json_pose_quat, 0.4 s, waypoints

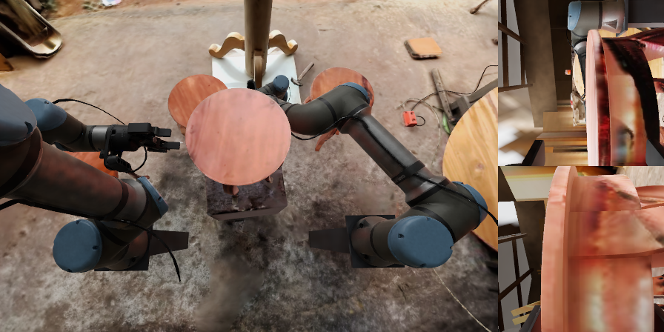R 663 124 413, -12 99 5, -2 5 -100, 87. L 281 208 819, -4 -100 -2, 0 2 -100, 87. Camera 16 6 1428, 29 -1 -96, -1 -100 0
{"right": {"position": [0.663, 0.124, 0.413], "rotation": [0.723, -0.688, -0.039, 0.048], "gripper": 0.087}, "left": {"position": [0.281, 0.208, 0.819], "rotation": [0.012, -0.014, -0.713, 0.701], "gripper": 0.087}}

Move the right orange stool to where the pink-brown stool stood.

{"right": {"position": [0.665, 0.107, 0.409], "rotation": [0.701, -0.710, -0.043, 0.044], "gripper": 0.088}, "left": {"position": [0.282, 0.208, 0.819], "rotation": [0.012, -0.015, -0.713, 0.701], "gripper": 0.088}}
